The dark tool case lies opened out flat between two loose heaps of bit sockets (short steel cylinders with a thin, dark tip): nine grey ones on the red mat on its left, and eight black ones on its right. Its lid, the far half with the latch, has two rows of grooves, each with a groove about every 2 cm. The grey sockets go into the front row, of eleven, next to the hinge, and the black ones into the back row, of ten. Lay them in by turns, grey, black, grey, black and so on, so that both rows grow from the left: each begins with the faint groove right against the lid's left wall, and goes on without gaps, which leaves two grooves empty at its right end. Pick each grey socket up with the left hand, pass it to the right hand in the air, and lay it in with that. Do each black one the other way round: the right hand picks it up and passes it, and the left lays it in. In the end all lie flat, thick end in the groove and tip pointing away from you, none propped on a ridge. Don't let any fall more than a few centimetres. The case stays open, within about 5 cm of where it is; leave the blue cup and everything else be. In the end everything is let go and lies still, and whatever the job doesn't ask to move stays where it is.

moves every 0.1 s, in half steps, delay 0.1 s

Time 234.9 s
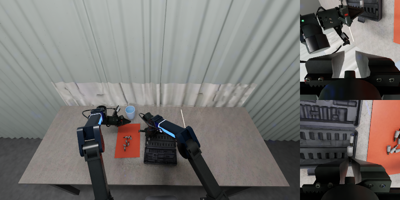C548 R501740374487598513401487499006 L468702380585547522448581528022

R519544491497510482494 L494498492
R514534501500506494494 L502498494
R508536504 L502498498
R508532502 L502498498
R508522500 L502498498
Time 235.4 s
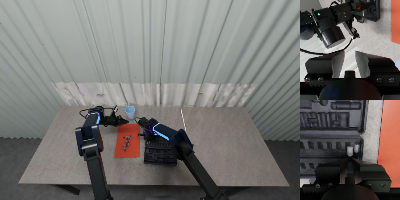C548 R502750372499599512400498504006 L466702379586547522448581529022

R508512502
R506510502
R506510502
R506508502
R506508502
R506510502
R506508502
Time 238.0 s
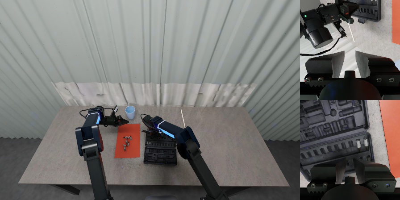C548 R513740368501600509407497537016 L466702379586546521449581529022

R604484472497602512500
R602492470497602510500
R602496468495602510500
R604502466496602508500
R606504466496602506500
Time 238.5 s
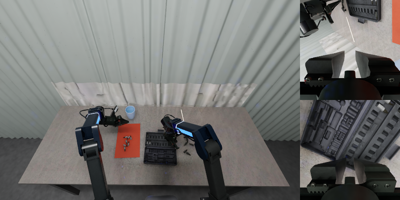C548 R541736359500600505471495596016 L466702379586546521449581529022

R604510464496602506500
R604514466496602506500
R594522469496594504500
R584526471496586502500
R555532477496554502500
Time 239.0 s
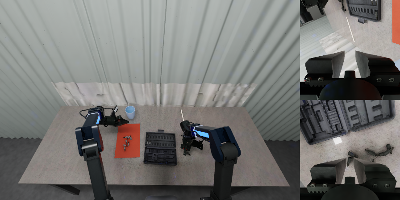C548 R565740351500600501546499589016 L466702379586546521449581529022

R535534486498526502500
R512522493500508502500
R504510492
R500504494
R500504494
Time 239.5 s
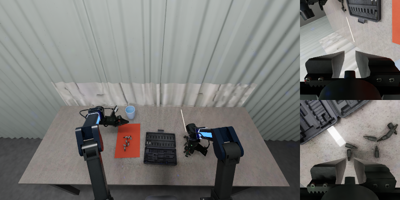C548 R570744350500600502556499583016 L466702379586546521449581529022

R500504492
R500502492
R500502494
R500502496
R500502496
hold
R500528498
R500554498
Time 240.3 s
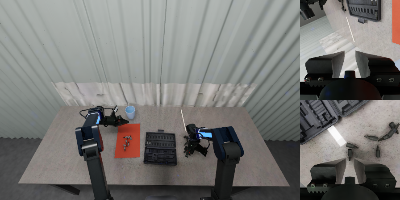C548 R570745349499600501556500583016 L466702379586546521449581529022

R500554500
R500538508
R499528510
R500526506
R500514506
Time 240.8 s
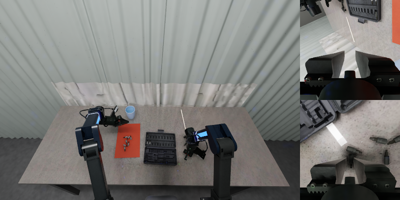C548 R570756349500600500556500583016 L466702379586546521449581529022

R500506504
R500500504
R500500504
R500500504500500500484
R500498504500500500484
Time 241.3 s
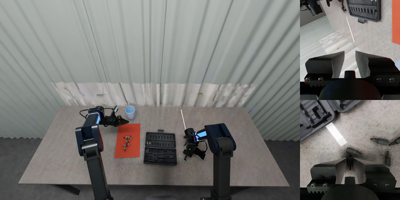C548 R570756349500600500556500583013 L466702379586546521449581529022

R500498500500500500489
R500498498500500500489
R500498500500500500489
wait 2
R500476500
R500454502
R490442505503476510490
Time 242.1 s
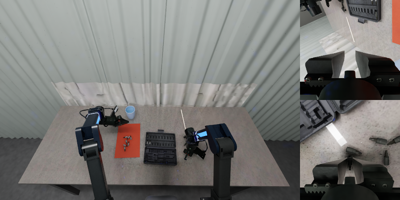C548 R570753349499600500556500583011 L466702379586546521449581529022

R482442507505454518490
R461438518510428529490
R442434529516410533490
R428436538526404536490
R424440538532404536490
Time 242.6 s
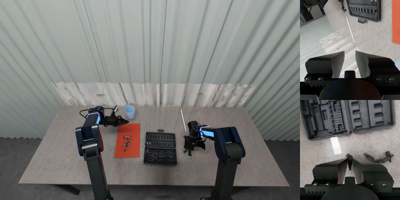C548 R562738354478598504514499599011 L466702379586546521449581529022

R420444539540404534490
R415446541546406535490
R413450543554410533490
R413452543558414531490
R413454549566420532490 L538506504
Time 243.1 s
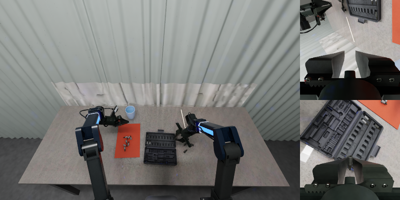C548 R542725364445583508448458574011 L466702379586546521449581529022

R411454551572422532490 L576512508
R411454551578428531490 L619514517
R409452551582430531490 L635514524
R413456547580440529490 L629518525
R419462543578448529490 L615518527502494502500
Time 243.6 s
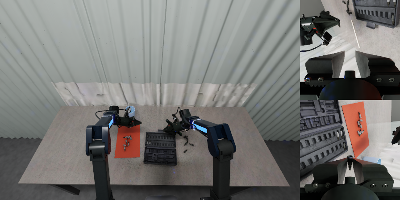C548 R523717375421561511439421506011 L494707380587546518451582529022

R434470534565462522490 L585510525502492502500
R446476525553472517490 L561508522502494502500
R469482516533484512490 L527510516500494502500
R485488511518492507490 L505508510500494502500
R494490508510496505490 L495502510
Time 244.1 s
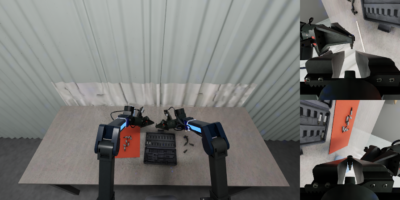C548 R513714379414549513450418472011 L508709382587546519450582529022

R494492506508496504490 L494502508
R494492506508496504490 L494502506
R496492506508498502490 L494502506
R496494504506498502490 L496500504
R498496504
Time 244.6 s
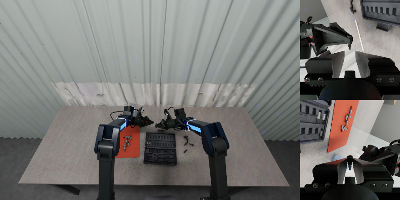C548 R513713380413547513451418469011 L508709383586547520449581528022

hold
hold
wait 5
L522510505496500500500
L543518511
L542518508
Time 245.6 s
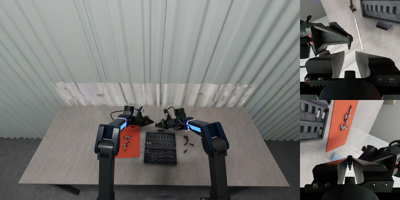C548 R513713380412546513452419468011 L509709384586547521449581528022

L528516504
L510510505
L502508504
L500506502498500500478
L498506502498502500478
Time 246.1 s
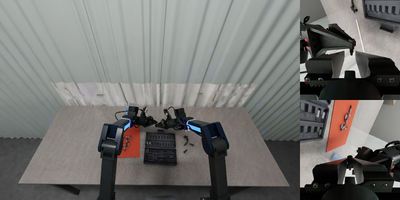C548 R513713380412546513452418468011 L514711384586547520449581527016

L500504500498502500491
L502502498498502500495
L502502498498502500495
L500502498498500500495
hold
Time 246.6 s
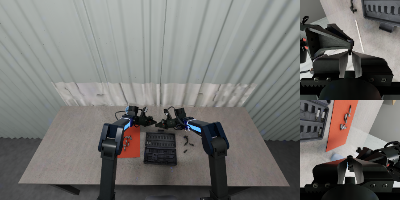C548 R513713380412546513452418468011 L514711385586548520449581527007

hold
R500502498500500500514
R500502498500500500511
R502500498500500500508
R504498500
R540484500 L490524499497498520495
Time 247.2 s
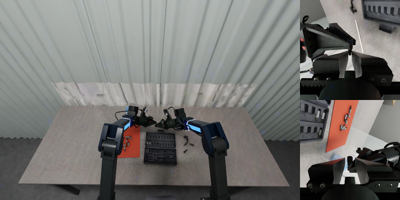C548 R513713380412546513452418467021 L514712384586548520449582526007

R578470500 L478548499492496542495
R612462506 L468578502486492569495
R620464507 L466598502483490585495
R596474502 L466608500483488593495
R570480498 L466608498483486595495
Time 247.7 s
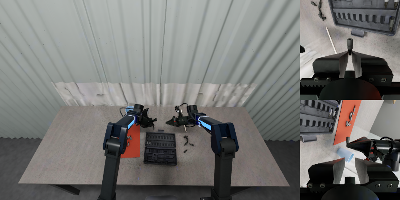C548 R534707382413547515451419468021 L509726386556581518417554517007

R532486494 L470598498485484587495
R508494492 L472588496487484579495
R498498494 L476566495491488550495
R498496498 L478548491495494524495
R500496498 L484534499500496508495
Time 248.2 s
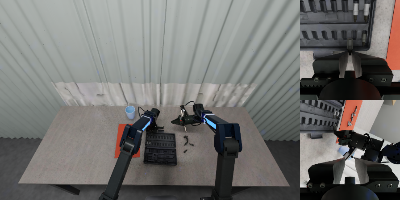C548 R540705382413547514451419467021 L506747385503599511400503508007

R500496498 L488530505502498506495
L492526502
L496518500
L498506504
L496504502
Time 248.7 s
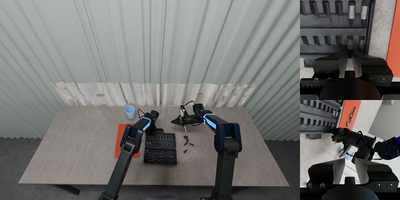C548 R540705382412546513453418467021 L504752386502599511400501507007

L496502500
L496502500
L496502500
L496502500
hold
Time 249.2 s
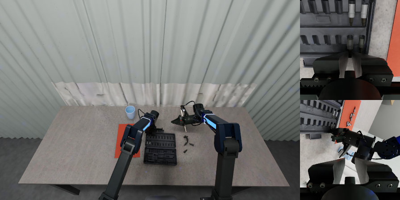C548 R540705382412546513453418468021 L504752386502599512400501507007

hold
hold
hold
hold
L500500500500498500514
